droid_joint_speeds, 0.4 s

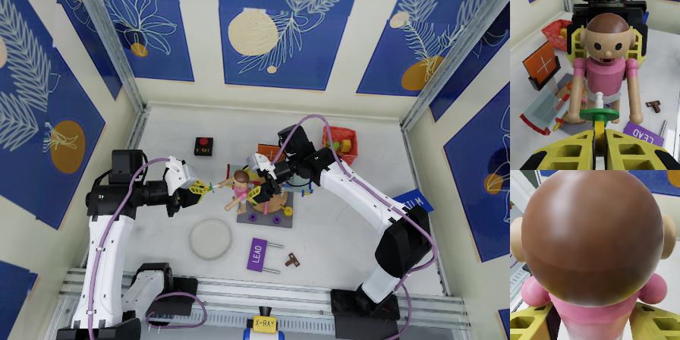R joints 40 101 88 -37 -63 -47, 233 80 268, -33 88 -35, 93 36 0, 45. L joints 6 54 66 -68 60 53, 199 178 313, 37 -82 -43, -91 -41 0, 5. Camera -119 40 946, 52 2 -85, 7 -100 2

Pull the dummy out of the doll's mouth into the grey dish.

[0.00, 0.00, 0.00, 0.00, 0.00, 0.00, 0.68, 0.07, 0.01, 0.03, -0.09, 0.03, 0.14, 1.00]
